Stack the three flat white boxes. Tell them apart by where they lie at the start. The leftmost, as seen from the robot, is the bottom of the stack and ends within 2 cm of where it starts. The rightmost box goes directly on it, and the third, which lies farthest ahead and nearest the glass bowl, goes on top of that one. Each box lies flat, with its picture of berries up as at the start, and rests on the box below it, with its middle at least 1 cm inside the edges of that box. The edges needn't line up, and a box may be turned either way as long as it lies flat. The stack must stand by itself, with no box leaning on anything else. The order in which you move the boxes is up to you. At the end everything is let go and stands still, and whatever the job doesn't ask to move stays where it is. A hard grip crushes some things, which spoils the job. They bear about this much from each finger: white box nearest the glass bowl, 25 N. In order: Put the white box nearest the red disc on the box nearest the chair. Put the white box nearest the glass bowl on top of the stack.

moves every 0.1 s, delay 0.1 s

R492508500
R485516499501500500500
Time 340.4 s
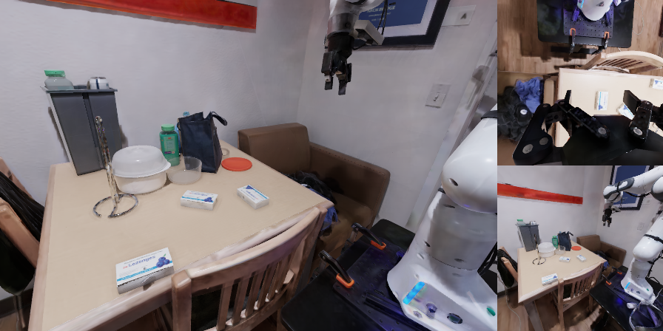C524 R568521440500595469425480437087e611455350

R474526499502501500500
R466533499503501500500
R462536498503502500500
R470528498503502501500
R470527499503503501500
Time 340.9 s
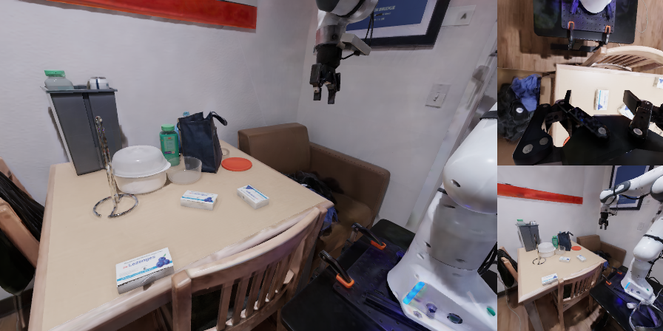C524 R560530439502596471426482435087e609455351

R469528499504503502500
R466531499504503502500
R471526498504503501500
R470528498504503501500
R468529499505503501500
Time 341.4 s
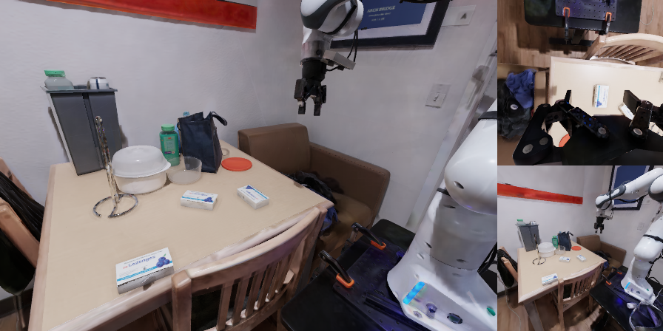C524 R550541439502597475425485435087e606456352

R465533499505504502500
R471527498504503502500
R470528498504503501500
R468529499505503501500
R464532499505504501500
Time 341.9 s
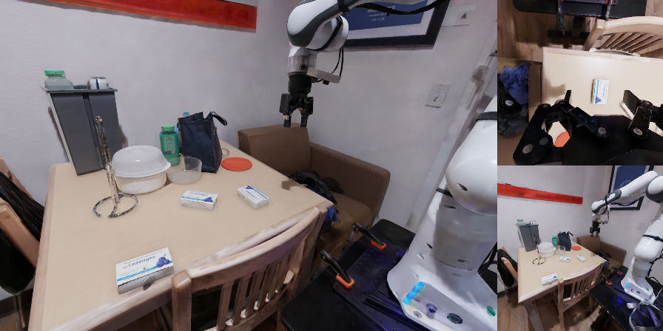C524 R539552439502598480424488436087e603456354

R470527499504503501500
R470529499504503501500
R470530500505503502500
R467533500506504502500
R472527499505503501500
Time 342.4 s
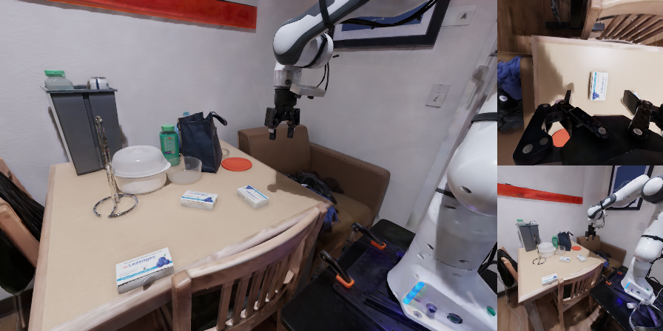C524 R529563438501599486423492437087e598457357

R472529498504503501500
R472531500505503501500
R470535501505503501500
R475530501505503500500
R476533501504503500500
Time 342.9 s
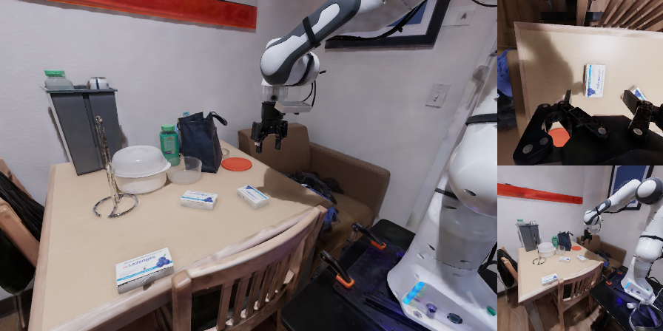C524 R518574437500600491422494438087e591459361

R476535502505502500500
R475538502506502500500
R480532502505502500500
R485532502504502499500
R489529504504501499500
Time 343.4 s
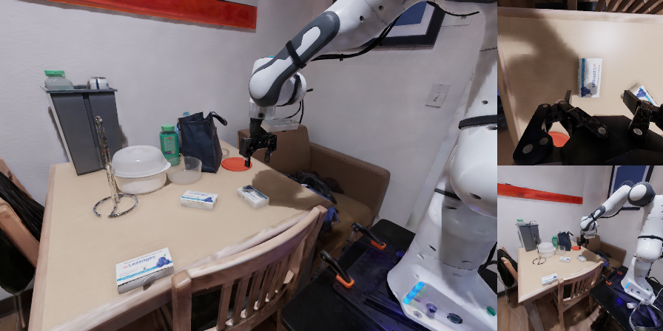C524 R510587436500600494421496439087e584462366

R492526505504501499500
R493523505504501500500
R493520504504501500500
R494516503503501500500
R496513502503501500500
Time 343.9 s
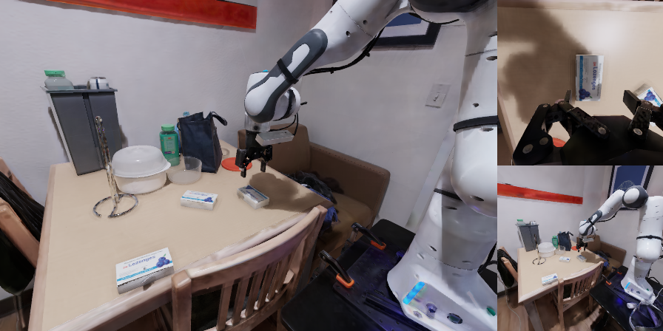C524 R507596437500600497420498440087e579465369

R497510502503501500500
R498509502503501500500
R499509502503501500500
R499510502
R499507502
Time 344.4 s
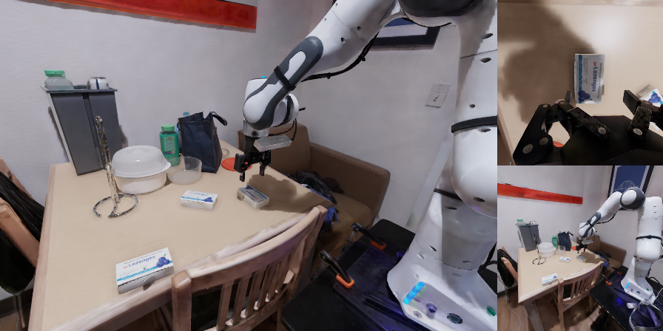C524 R507600437500600498420499440087e577466371

R499505502
R499502502
R499500502
R499500502
hold
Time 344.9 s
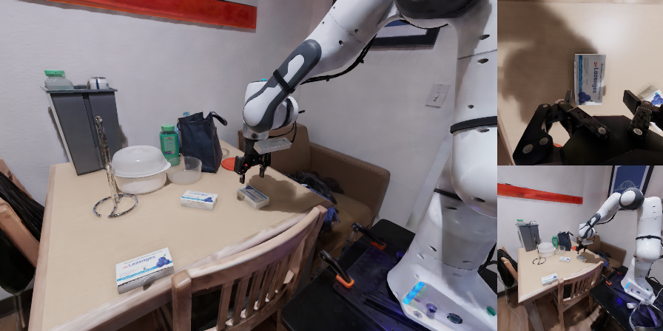C524 R507602437500600498420499440087e576467371

hold
hold
hold
hold
hold
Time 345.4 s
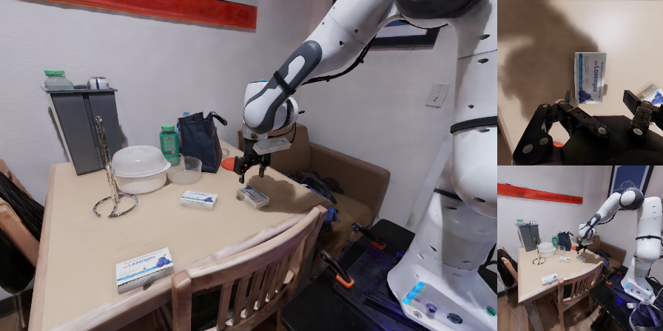C524 R506602437500600500419500441087e576467371

hold
R501507502
R502515504
R503526504
R505535504
R504536504
R503535504
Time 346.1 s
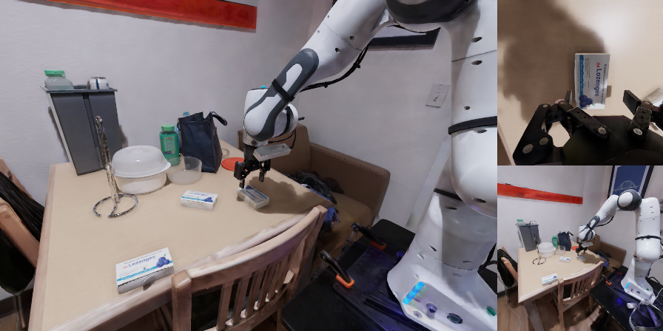C524 R507608437500600500419500441087e573469373

R502528505
R500523505
R501515503
R502510502
R501505502
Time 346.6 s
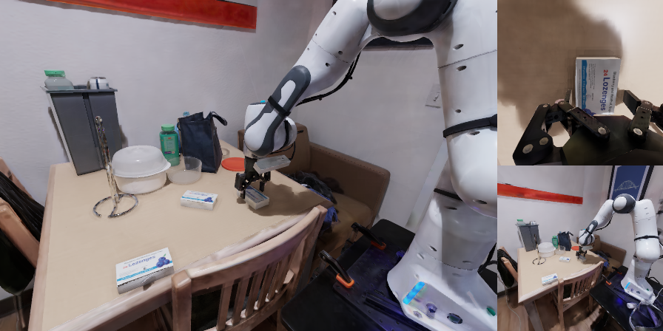C524 R508618437501600501419501441087e569473377

R501503502
R501501502
R501501502
R501501502499500501460
R501502502499500501460
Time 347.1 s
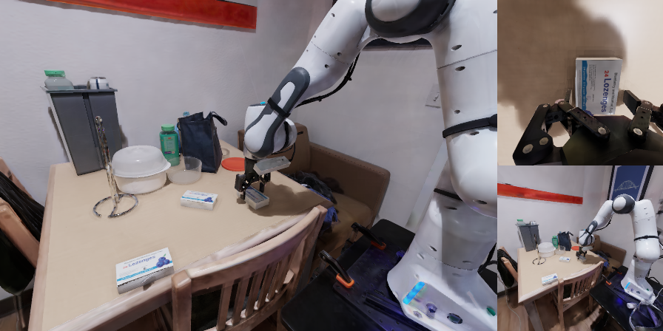C524 R508619437501600501419501441086e569473377

R501502502499500501460
R500502501499500501460
R499501500499500501460
R499501499499500500460
R499493499499500500460
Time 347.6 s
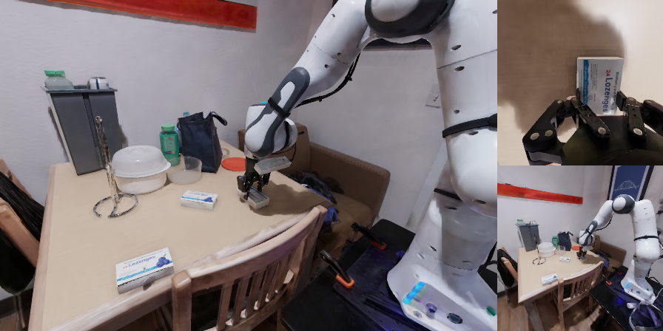C524 R509619438500600500419500441059e569473377

R499485499500500500460
R495471494
R492456489
R491454485
R493458482
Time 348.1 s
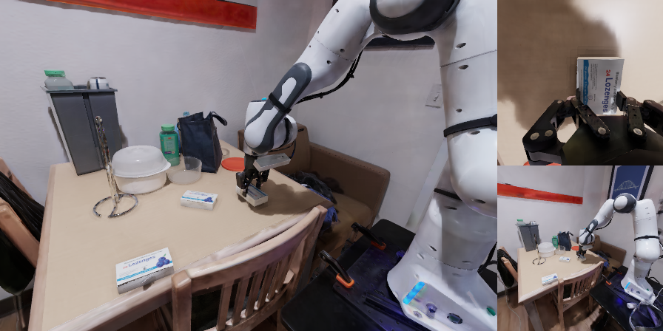C524 R507614438499600501419500441059e570472376

R497470485
R502482488499501497490
R505490490499501497490
R506493492499502497490
R506494493499502497490
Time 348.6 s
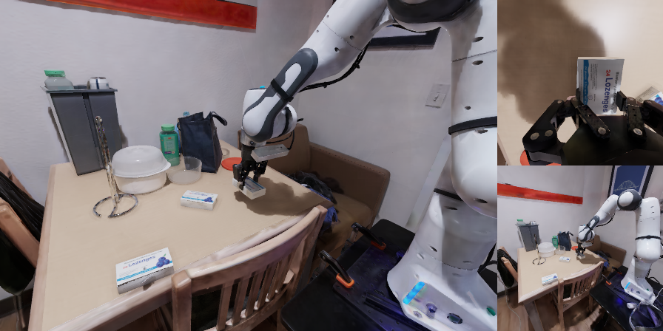C524 R504607436498600501420499440059e573468372

R505493493499502497490
R504493495
R503493497
R503495499
R503498501
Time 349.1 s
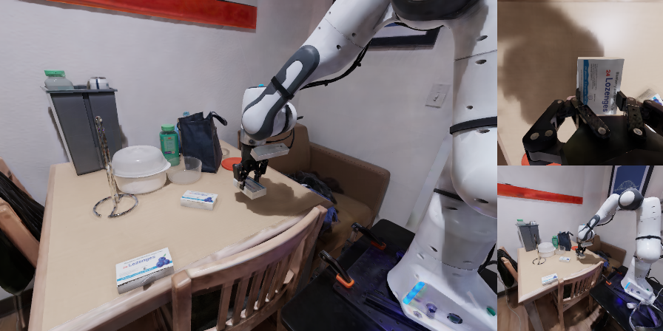C524 R505605434500600499419500441059e574468371

R503501501
R502502501
R500502501
R499501501
R498501501
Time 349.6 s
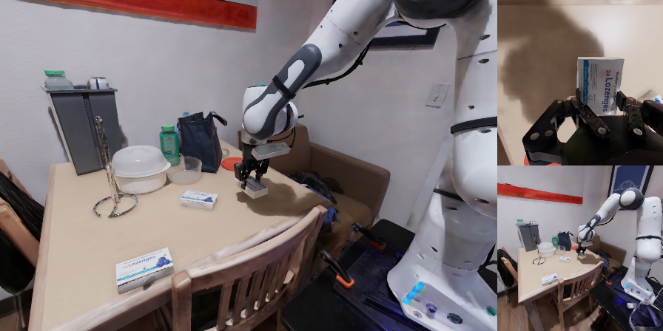C524 R506605434501600500419501441059e574467371

R498501501
R498501501
R498501501
R498501502
R499501502
R490500493500492501490
R481498485500484501490
R473496473500479501490
R468495466500479501490
R466493463500479501490
R475494472500484501490
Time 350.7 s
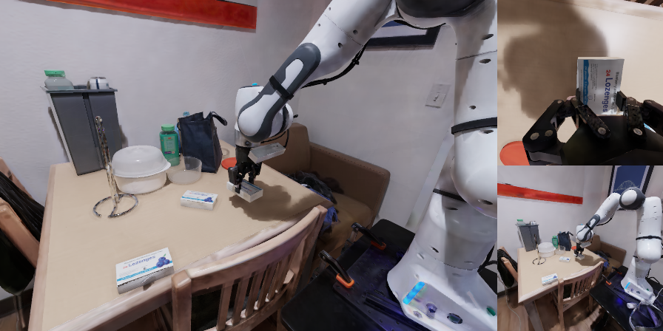C524 R499605426501600500430501428059e573467369

R476492473500485500490
R477492472499484500490
R473491468499482500490
R478492473499485500490
R477492471499485500490
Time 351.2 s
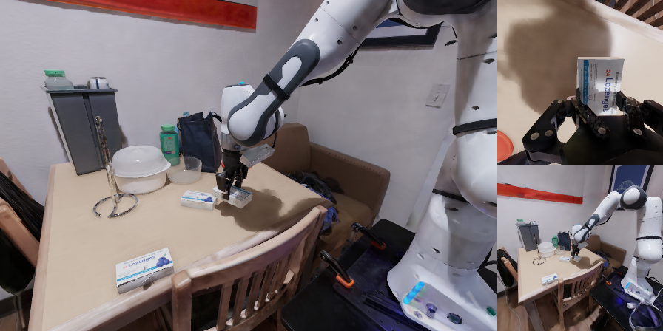C524 R489603414500600501445501417059e571467366

R476493469499484499490
R473493466499482499490
R477494472499485499490
R476496471499484499490
R475497470499483499490
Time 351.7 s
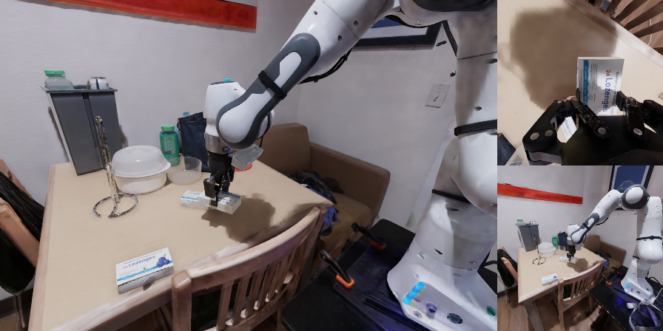C524 R480601402499600501460501408059e570467363

R471499467499482499490
R475500473498485499490
R473502471498484499490
R471503471498483499490
R468504467499482499490
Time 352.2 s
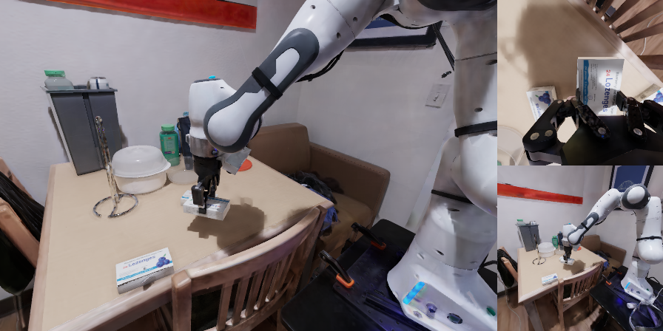C524 R472599390499600501477501403059e567468361

R472504472499485499490
R471505471499485499490
R470505470499484498490
R467505466498482498490
R472505472498485499490
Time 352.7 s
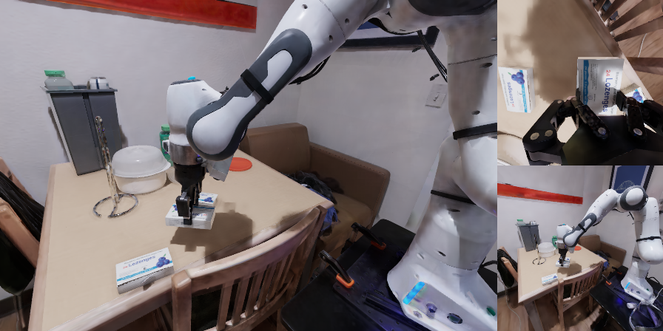C524 R463600379499600502495502400059e562471359

R471506471498484499490
R470507470499483499490
R467508466499481499490
R472507473498485499490
R472509472498484498490
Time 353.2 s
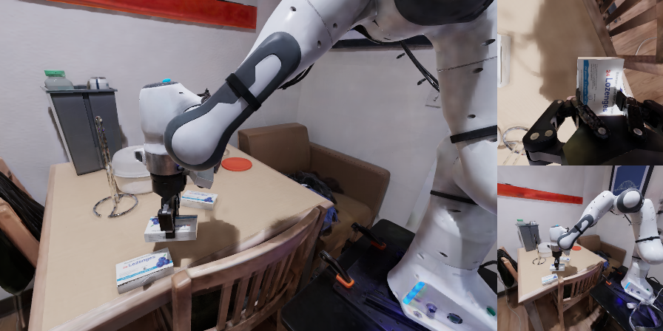C524 R453601367499600502514502401059e557474358

R471510472498482498490
R471510473499482499490
R472513473498480499490
R475514476498481499490
R478514480498482499490
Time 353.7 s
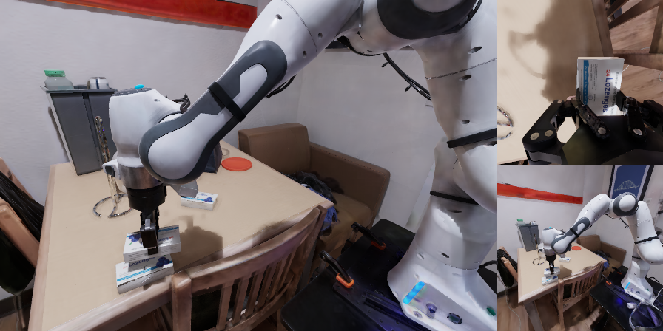C524 R445603356499600502534502406059e551480356

R482511486498486499490
R485512490498490499490
R488512493498493499490
R490512494499495499490
R491512494499495499490
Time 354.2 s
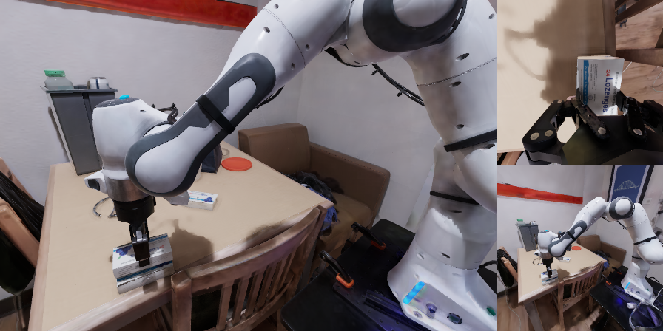C524 R441607352499600501545502411059e547484356

R492510494498496499490
R494509495498497499490
R497509497498497499490
R498508498498497500490
R497506498
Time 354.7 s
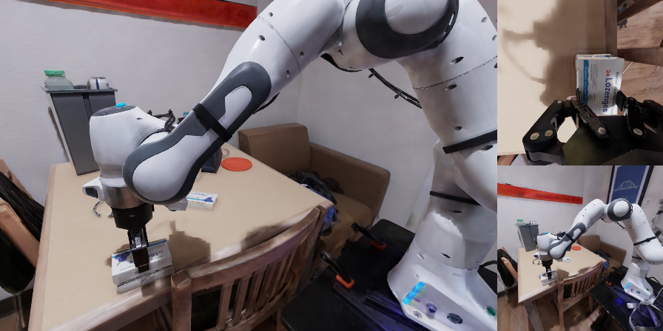C524 R441610351500600501547501412059e545486356

R496504498
R496503498
R496503498
R496503498
R496503498
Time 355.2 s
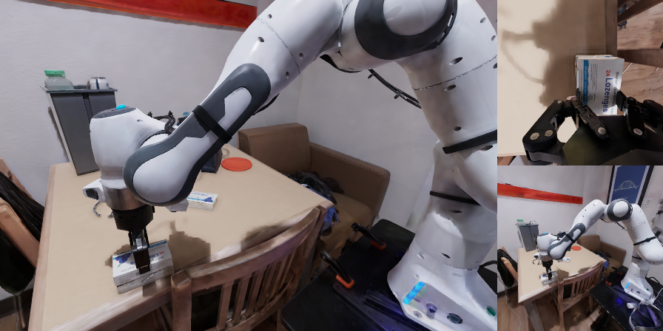C524 R441611351501600501548501412059e545486356

R495502498499499501529
R495502499499500501529
R496501499499500500529
R498501500499500500521
R499500500499501500512
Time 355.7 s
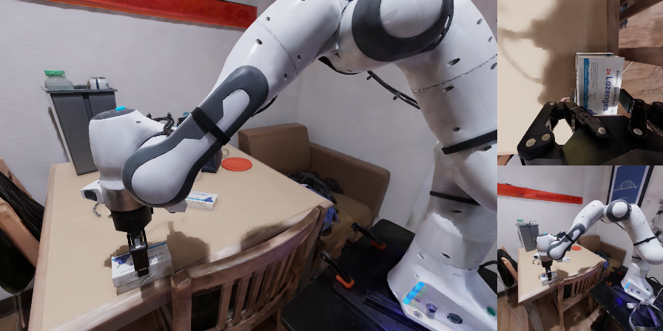C524 R440612350500600500549500413079e544487357

hold
hold
hold
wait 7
R503491500
R505481500
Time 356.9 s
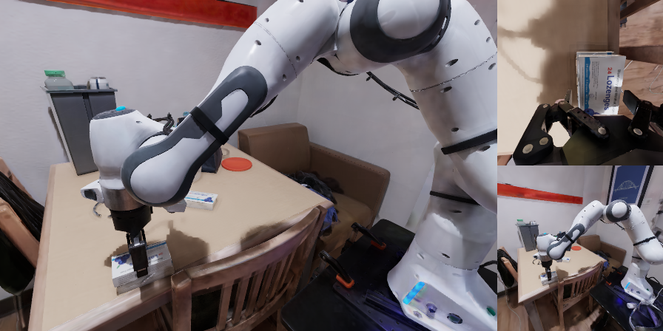C524 R440612350500600500549500413087e544487357

R504467504
R504455509501501499500
R510460524501503499500
R514470537501505498500
R517483537500505498500
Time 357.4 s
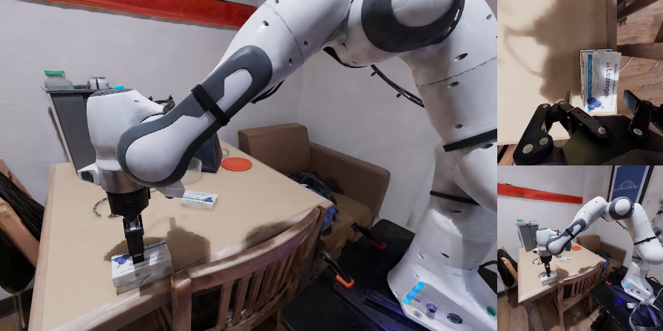C524 R438602353498600500546501411087e547484357

R520494542500506498500
R522499543500507498500
R523500545501508498500
R522499547501510498500
R522498547501511499500
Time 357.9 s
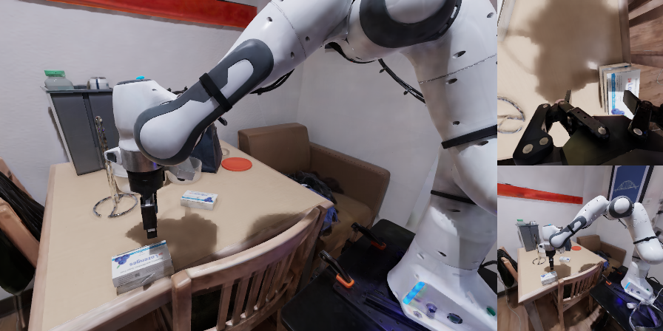C524 R442600370499600499536500407087e550482362

R521497546501512499500
R521497546501514499500
R520497546501515500500
R519497545501515500500
R519497545501515500500
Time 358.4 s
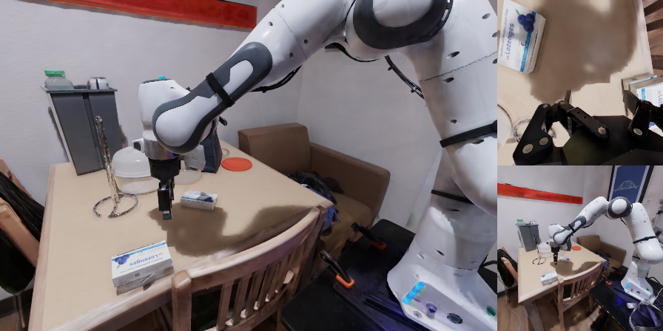C524 R447601388500600499520499402087e552482366

R518498545501516500500
R517498545501515500500
R516498546501515500500
R514498546501514501500
R511498545501513501500
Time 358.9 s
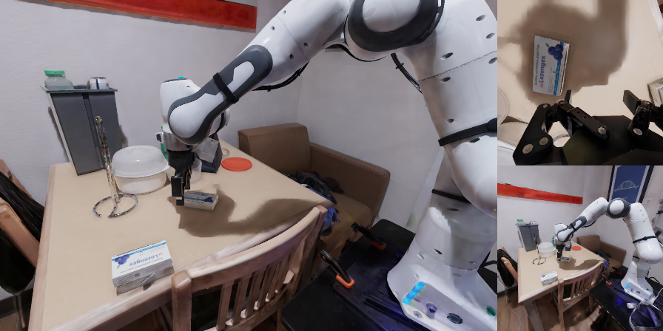C524 R453602405501600499502499400087e554482371

R507498532501509501500
R505499528501508500500
R503500524501507500500
R502501523500506500500
R502502522500506500500
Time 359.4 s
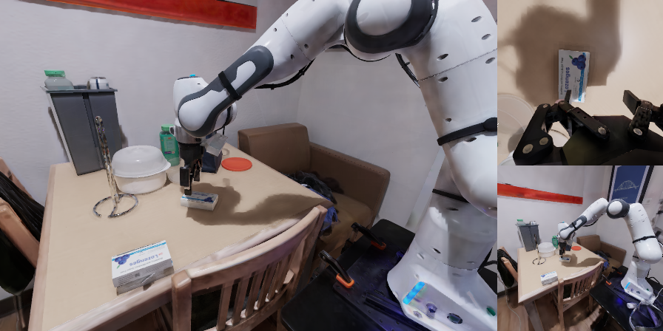C524 R457601417500600500491500400087e555482374

R502503520500505499500
R502503517500504499500
R501502511500503499500
R501502509
R501501509500503499500
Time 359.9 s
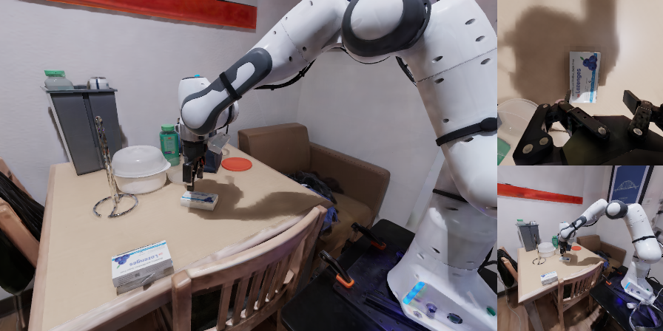C524 R458601423499600500486500401087e555483376

R502501511500503499500
R503502512500503499500
R503502510500503498500
R502502507
R501501504
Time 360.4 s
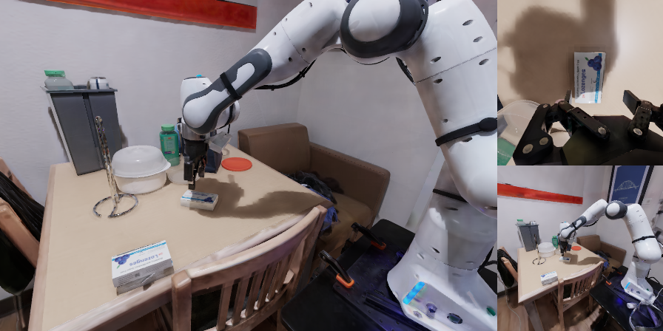C524 R458601426499600500484500401087e555483377

R501501503
R501501502
R501501502
hold
hold
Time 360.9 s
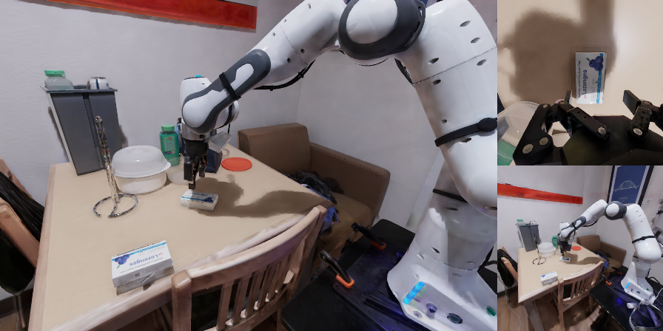C524 R458602427500600499482499402087e555484377

hold
hold
hold
hold
hold
